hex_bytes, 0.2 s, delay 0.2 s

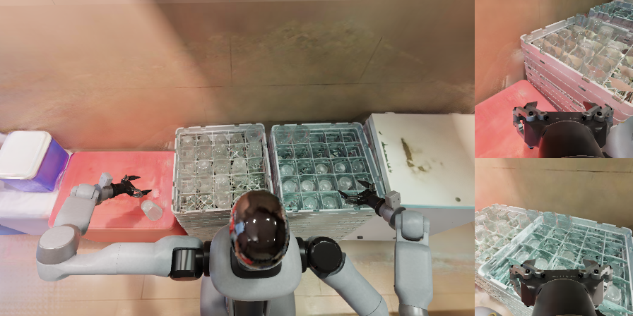R 465 1057 431, -37 58 72, 89 1 45, 101. L -450 1194 498, 54 70 47, 71 -8 -70, 99. Camera 1942, 0 88 47, 100 1 0

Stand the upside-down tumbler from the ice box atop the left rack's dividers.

80080080080080080000058789479990B8497961A8
